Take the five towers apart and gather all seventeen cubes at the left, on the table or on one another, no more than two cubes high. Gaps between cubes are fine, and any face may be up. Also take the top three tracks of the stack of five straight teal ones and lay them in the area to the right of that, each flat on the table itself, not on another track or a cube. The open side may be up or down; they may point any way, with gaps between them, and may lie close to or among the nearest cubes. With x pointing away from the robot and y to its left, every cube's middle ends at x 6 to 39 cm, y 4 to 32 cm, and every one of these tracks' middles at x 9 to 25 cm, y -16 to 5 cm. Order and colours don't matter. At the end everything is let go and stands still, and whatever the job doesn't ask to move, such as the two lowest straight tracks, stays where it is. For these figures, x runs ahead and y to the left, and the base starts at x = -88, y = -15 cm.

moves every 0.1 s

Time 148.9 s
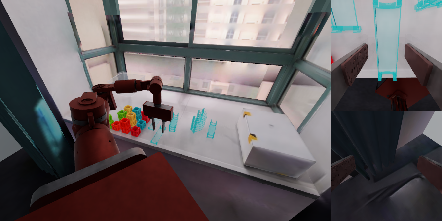C533 R674673220565565540553500415094e570636151 L489635398501600501593500464052e423567389 E558533

L500490500
L500490500500500500518
L500487500500500500518
L501485500500500500506
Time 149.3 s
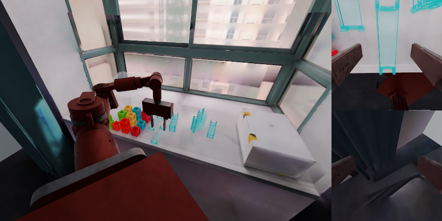C533 R674673220565565540553500415094e570636151 L489630398501600501593500464070e424566389 E558533

L501486500
L500490500
L500496500
Le502505500
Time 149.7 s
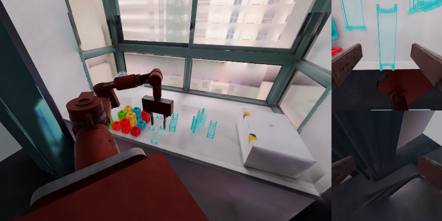C533 R674673220565565540553500415094e570636151 L490627398501600501593499464070e425566389 E558533

Le502505500
hold
hold
hold
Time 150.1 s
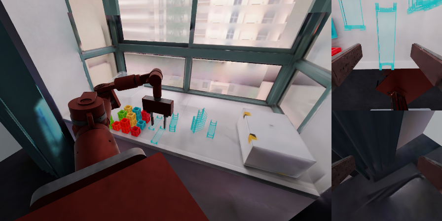C533 R674673220565565540553500415094e570636151 L490627398501600500593499464070e426567390 E558533

hold
hold
L503500503e503500501
L512501511499498500500e512500504
L522502520498496499500e523499507
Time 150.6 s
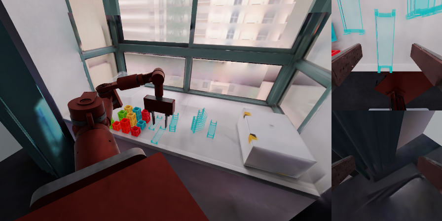C533 R674673220565565540553500415094e570636151 L493627401501600499594499466070e429567391 E558533

L530502528498495499500e532497508
L534502534498495500500e539495509
L534500536500494500500e542493507
L531498535501494500500e540491505
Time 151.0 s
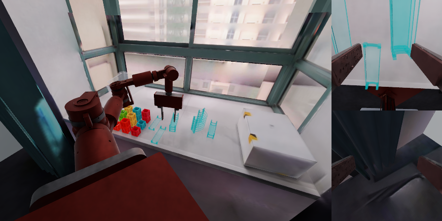C533 R674673220565565540553500415094e570636151 L506628415501600498597498474070e444565394 E558533

L526496532502495501500e536490503
L519495525502495501500e529492501
L511497515501497500500e517495500
L505499505e506498500
